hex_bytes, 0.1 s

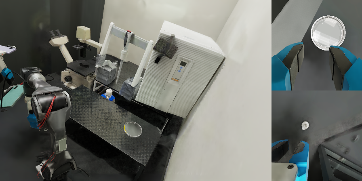R -331 721 571, -4 100 7, -1 -7 100, 26. L -636 685 813, -1 95 30, 100 1 -1, 45. Camera 782, 15 54 83, 96 -27 0

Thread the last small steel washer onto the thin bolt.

7E580380E8067EF71DD39800800800800800800B83
